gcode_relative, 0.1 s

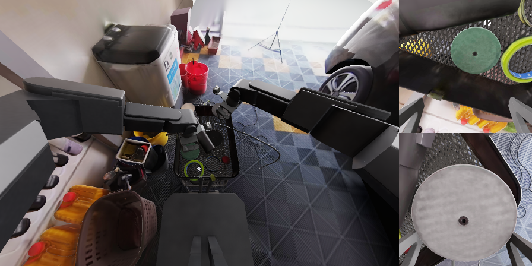R 636 -105 142, 13 15 -98, 78 -63 0, 95. L 482 92 130, 5 14 -99, -94 -32 -9, 99. Base. Camera 218 25 656, 50 1 -87, 0 -100 -1

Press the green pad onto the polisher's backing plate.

T1 G91 G1 X0.0 Y0.0 Z0.0 A0.0 B0.0 C0.0 S84.8
T2 G91 G1 X0.4 Y3.9 Z-3.3 A0.8 B1.3 C-3.6 S99.9
